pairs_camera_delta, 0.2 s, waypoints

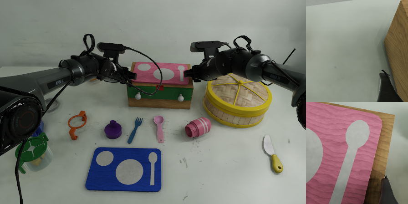R 160 -94 705, -15 4 99, 98 -12 15, 29. L -115 -92 715, 14 0 99, 98 14 -14, 30. Camera 520, 1 -74 -67

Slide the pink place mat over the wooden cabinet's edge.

R: position x=+0 y=+0 z=+0 rotation rx=+0.1 ry=+0.0 rz=+0.0 grip=+1 | L: position x=+8 y=-15 z=-1 rotation rx=+4.1 ry=+1.1 rz=-0.2 grip=-1
